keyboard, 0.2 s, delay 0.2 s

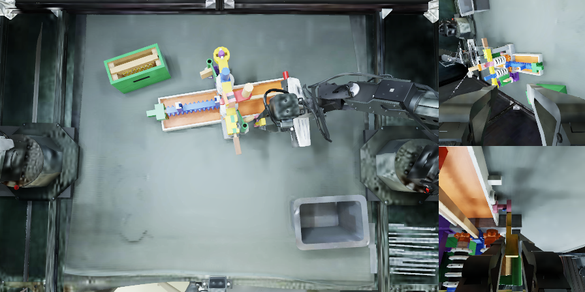R 102 642 104, -71 70 -11, 15 0 -99, 15. L -317 382 29, 72 70 1, -70 72 4, 34. Camera 717, 0 100 7, 100 0 0

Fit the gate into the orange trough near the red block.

R> f2 w2 q1 x15
